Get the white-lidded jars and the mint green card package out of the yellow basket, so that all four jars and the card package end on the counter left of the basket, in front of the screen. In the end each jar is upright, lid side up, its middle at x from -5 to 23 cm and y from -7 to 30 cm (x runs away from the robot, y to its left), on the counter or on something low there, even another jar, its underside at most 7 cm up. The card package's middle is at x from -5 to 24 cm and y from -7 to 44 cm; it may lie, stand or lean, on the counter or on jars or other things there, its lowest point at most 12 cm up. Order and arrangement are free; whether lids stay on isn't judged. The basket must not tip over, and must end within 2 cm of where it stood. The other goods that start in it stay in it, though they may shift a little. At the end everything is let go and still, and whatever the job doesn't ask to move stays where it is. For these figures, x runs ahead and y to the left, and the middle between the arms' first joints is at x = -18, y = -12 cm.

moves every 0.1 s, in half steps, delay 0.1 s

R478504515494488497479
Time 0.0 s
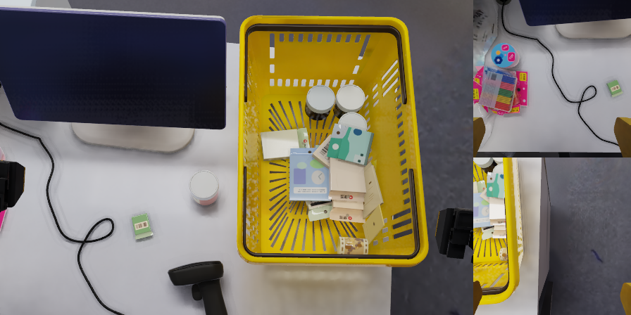C571 R584695293505587549600500490094 L410697313506588547599500488094

R458508529489476494479
R426514553482458487489
R410508569483446479500
R401512577485436474500
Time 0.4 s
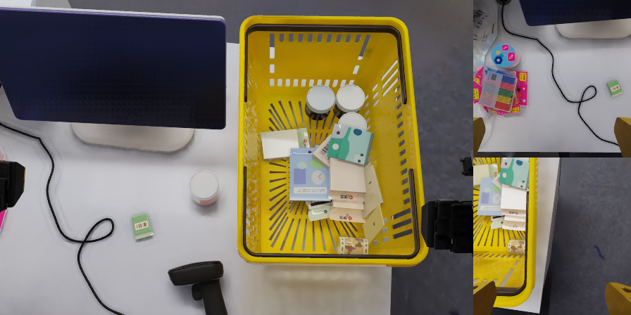C571 R572699300498592539599498510073 L410697313506588547599500488094

R403516578486434470500
R411526577488432466500
R415534579491428464500
R429548577493426465500
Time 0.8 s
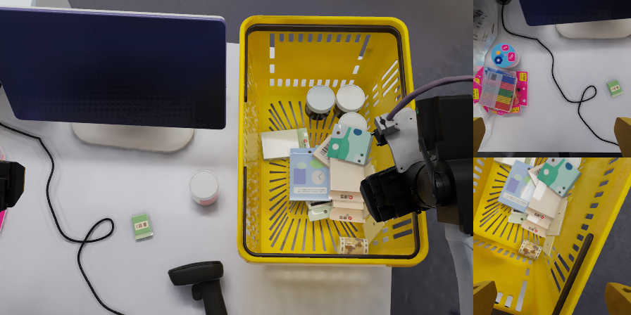C571 R555705313498596528588488546073 L410697313506588547599500488094

R439558578495424463500
R459574581497422463500
R472586587501420464500
R493598584501422466500
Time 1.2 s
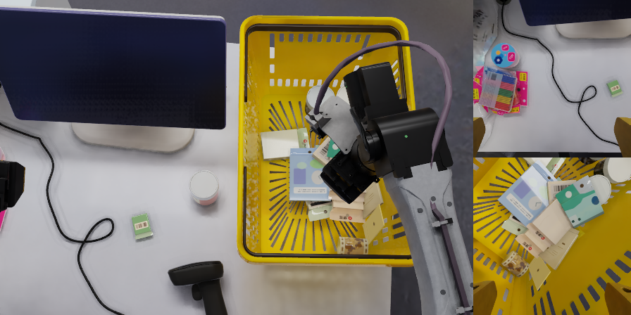C571 R546719327504597525562478575073 L410697313506588547599500488094

R506612573497422465500
R520610557494436471500
R532602545493448475500
R540578532494466483500
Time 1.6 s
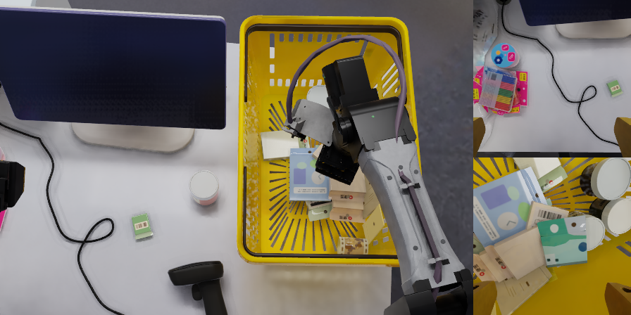C571 R546737338507596527532472591073 L410697313506588547599500488094

R543560524496478487500
R528538514497486492500
R515522506497490494500
R506512503499494496500
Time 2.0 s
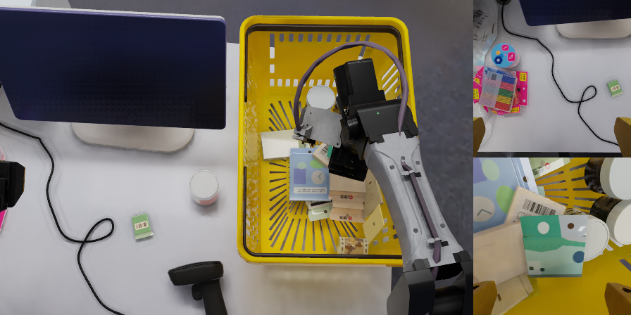C571 R551743341509596527524472593073 L410697313506588547599500488094

R503510505
R504510503
R504508503
R504508503
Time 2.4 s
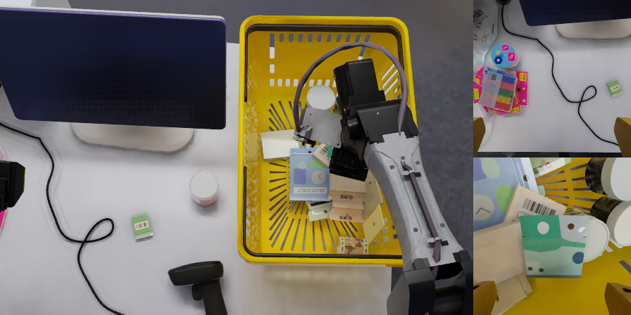C571 R551743341509596527523472593073 L410697313506588547599500488094

R504506503
R502504502
hold
hold
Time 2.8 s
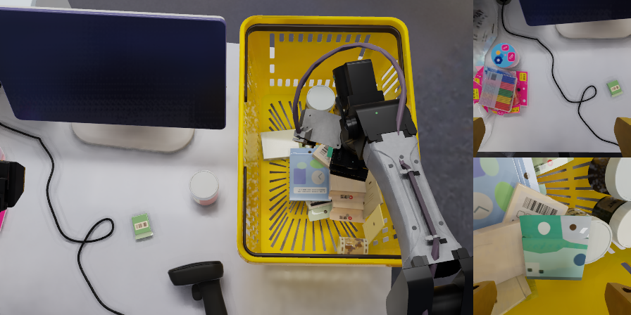C571 R552744341510596526522472594073 L410697313506588547599500488094

hold
R505512505498500498500
R511524510495502495500
R515538512495502495500
R512536514
R508518513
R505516507
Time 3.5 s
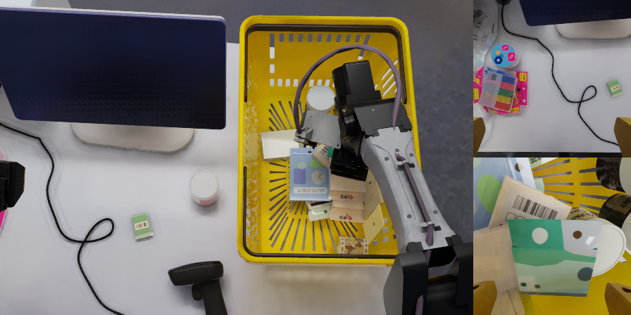C571 R553751343512596525522473594073 L410697313506588547599500488094

R504522503
R504524501
R504524499
R504516499
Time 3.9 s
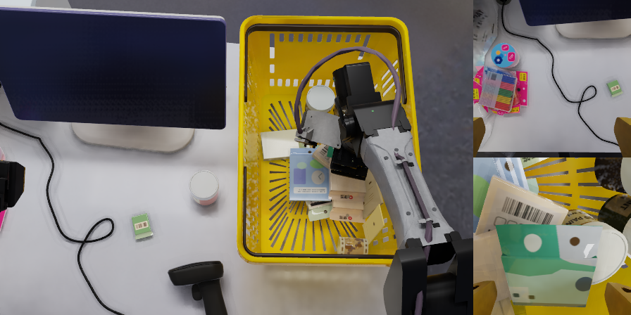C571 R554754344512596525522473594073 L410697313506588547599500488094

R502516500
R502516500
R502520500
R502516498
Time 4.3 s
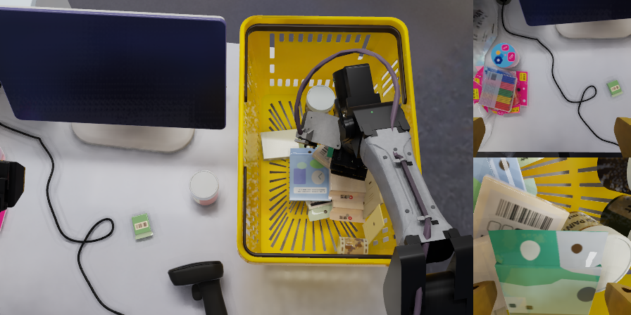C571 R554756345512596525522473594073 L410697313506588547599500488094

R503510496
R503508496
R503508496
R503508496
R503508496
R501508496
R501508496
R501508496
R501508496
R501508496
R501506496
R501506496
R501506496
R501506496
R501506496
R501506496
R501506496
R501506496
R501506496
R501506496498500500460
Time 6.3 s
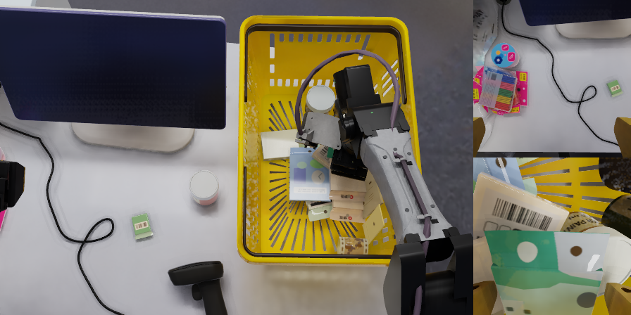C571 R554756345512596525522473594073 L410697313506588547599500488094

R501506496498500500460
R500502500498500500460
R500502500498500500460
R500502500498500500460
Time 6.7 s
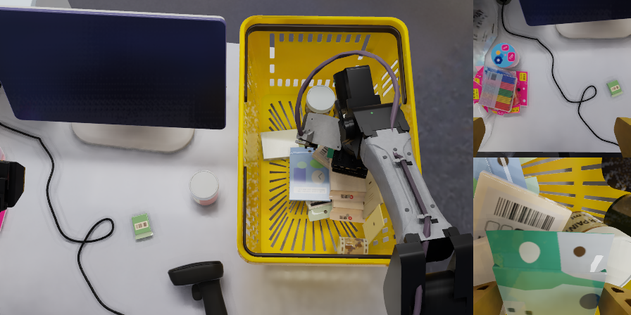C571 R554757344512596525522473594062 L410697313506588547599500488094

R500486500
R500468502
R495452503
R493436509
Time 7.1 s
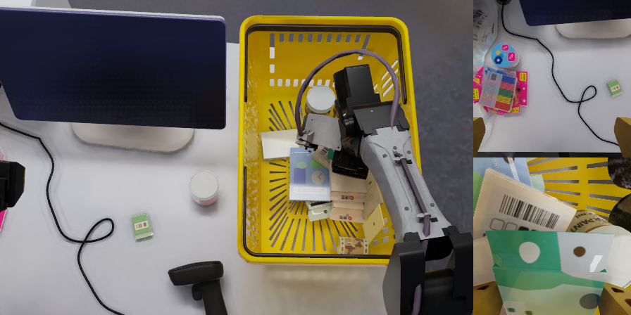C571 R555757343512597520521478595062 L410697313506588547599500488094

R487430518512500500490
R482424526516500500490
R484430526518500500490
R486440526518502500490
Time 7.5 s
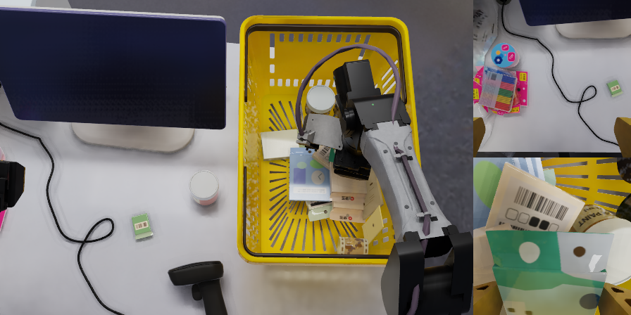C571 R555754342513598517521480596062 L410697313506588547599500488094

R487446522516500502490
R487446522516500502490
R485448522516500502490
R485448520516500502490
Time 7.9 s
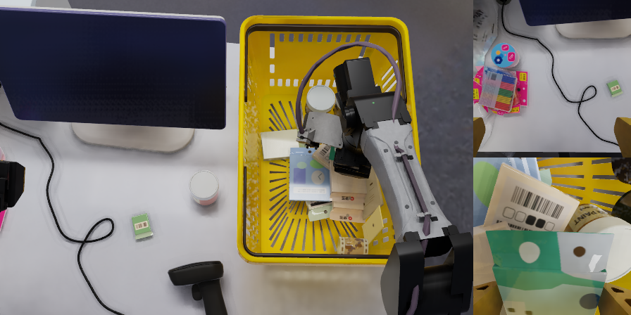C571 R555753343513597518521479596062 L410697313506588547599500488094

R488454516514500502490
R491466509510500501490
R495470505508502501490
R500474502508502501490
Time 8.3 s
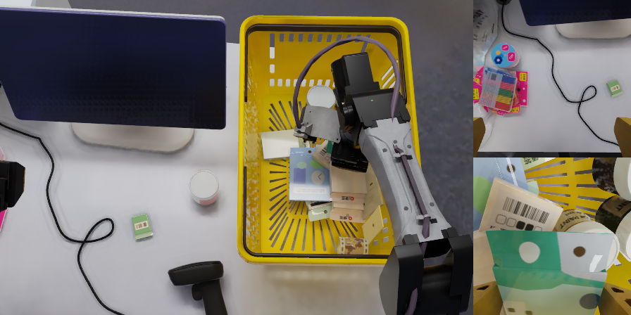C571 R553750345512597521521476595062 L410697313506588547599500488094

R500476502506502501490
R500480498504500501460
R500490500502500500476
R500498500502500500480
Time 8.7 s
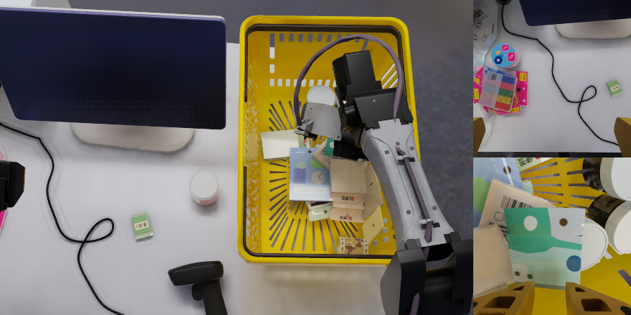C571 R553747345512596524522474594004 L410697313506588547599500488094

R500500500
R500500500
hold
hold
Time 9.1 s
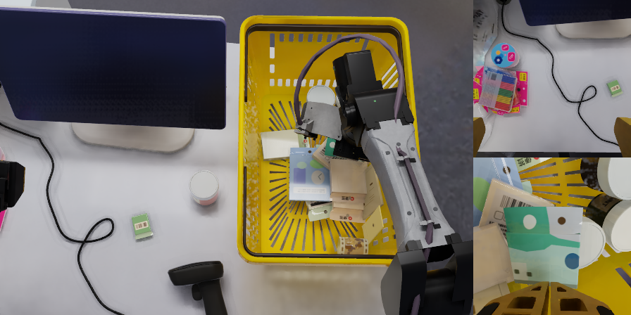C571 R553747345512596524522474594000 L410697313506588547599500488094

hold
R500502498502498502540
R501504496503498505540
R501506492505496507540
R502510488505494509534
R504516486503494508524
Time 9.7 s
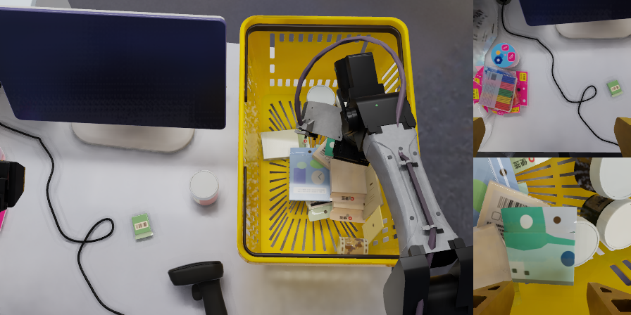C571 R553746345511595529522469593065 L410697313506588547599500488094

R502518484503492510508
R504520484503492510500
R506518485501494510500
R507528493499494506500
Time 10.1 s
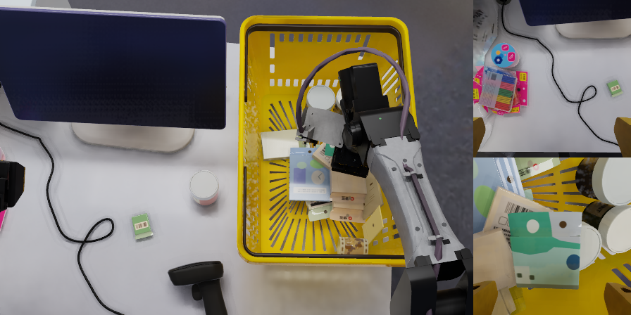C571 R552746344506594533521466592072 L410697313506588547599500488094

R506540501497496506500
R506540499495496503500
R508544499494498503500
R508550499492498501500
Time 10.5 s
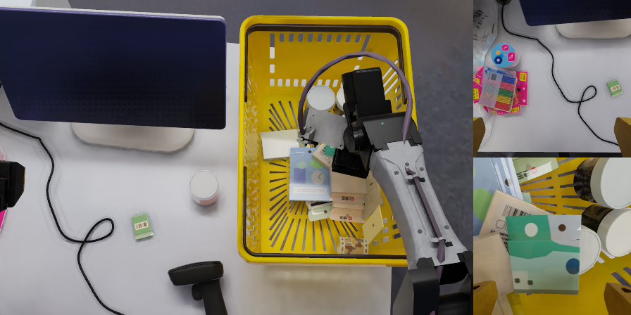C571 R552747345504593536521464591072 L410697313506588547599500488094

R510554499492498501500
R510560499490498501500
R511562495488498500500
R511566495488498500500
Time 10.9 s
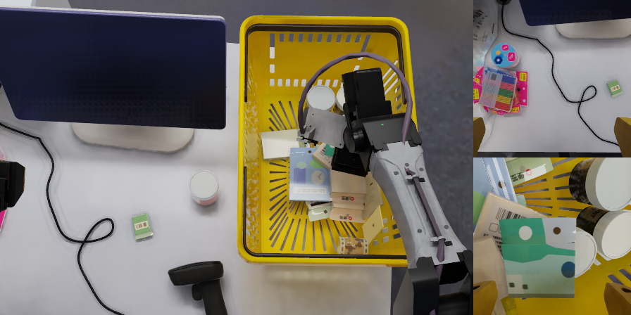C571 R552747346504593538521462590072 L410697313506588547599500488094

R511572495486498500500
R511576495486498500500
R511572495486498500500
R509566491486498500500
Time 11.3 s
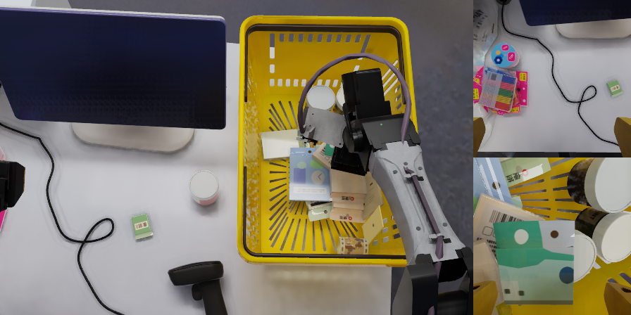C571 R552750347504592538521462590072 L410697313506588547599500488094

R509560491486498500500
R509560491486498500500
R509558491486498500500
R509558491486498500500
R507550491490498501500
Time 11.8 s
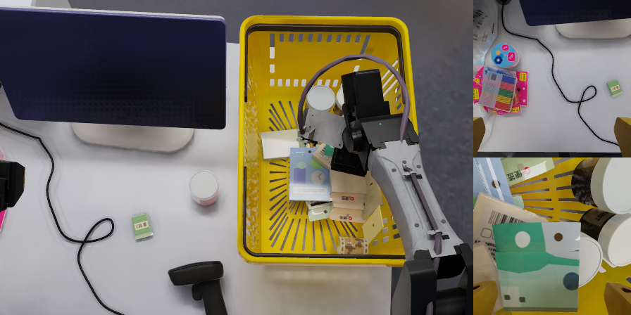C571 R553754346504594535520465591072 L410697313506588547599500488094

R503528494494498501500
R501510496
R501510494
R501510494
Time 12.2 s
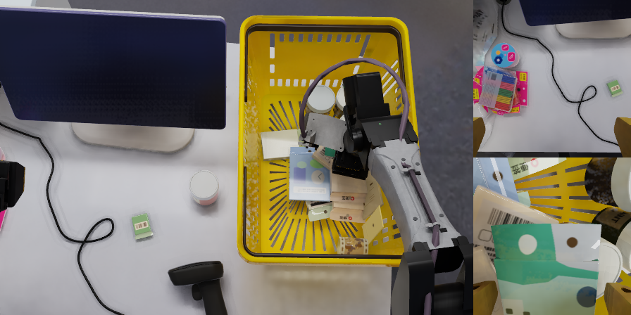C571 R553756346504594534520466592072 L410697313506588547599500488094

R501510494
R501510494
R501510494
R501510494
R501510496
R501508496
R501508496
R501508496498500500460
R501508496498500500460
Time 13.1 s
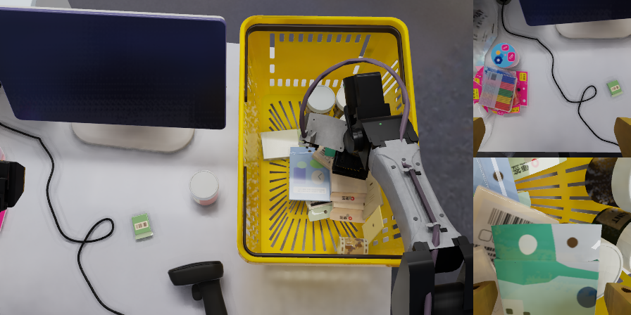C571 R553756346503594533520467592062 L410697313506588547599500488094

R500504498498500500460
R500504498498500500460
R500504500498500500460
R500488500
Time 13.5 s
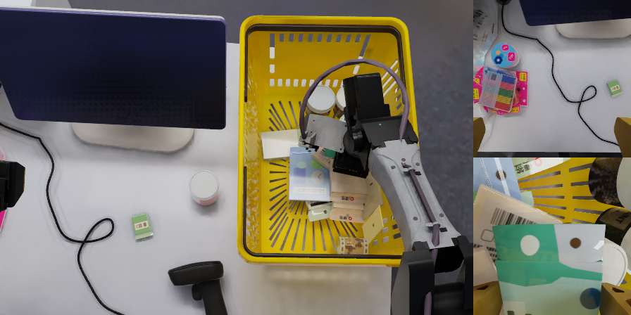C571 R553756346503594533520467592062 L410697313506588547599500488094

R500470500
R499454504
R499438510
R495430522512500502490
R496422530518500502490
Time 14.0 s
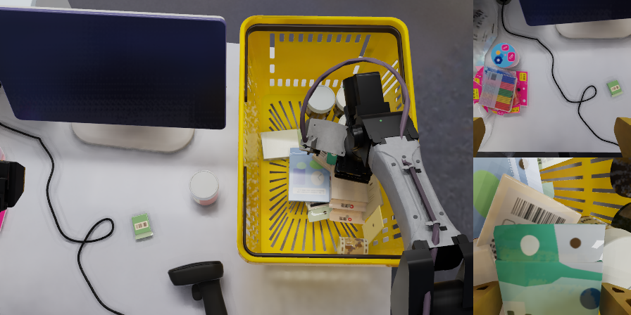C571 R554756341505597524519475595062 L410697313506588547599500488094

R495426534520500503490
R495428536520500503490
R495434534520502503490
R495436534520502503490
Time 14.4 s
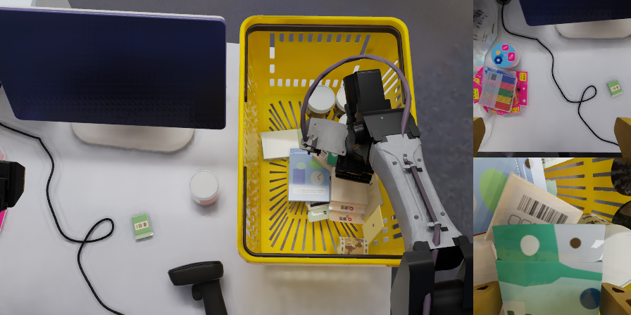C571 R554755342504597524519476595062 L410697313506588547599500488094

R496438532520502503490
R496438532520500503490
R497444526518502502490
R498456518514502502490
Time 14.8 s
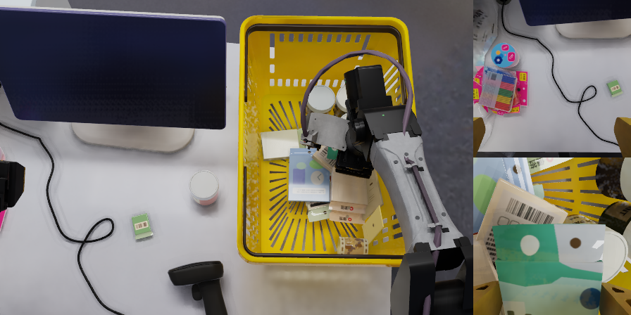C571 R554752344504596528519472594062 L410697313506588547599500488094

R499464510510500501490
R499470508510500501490
R499474504508500501490
R499480504506500501490
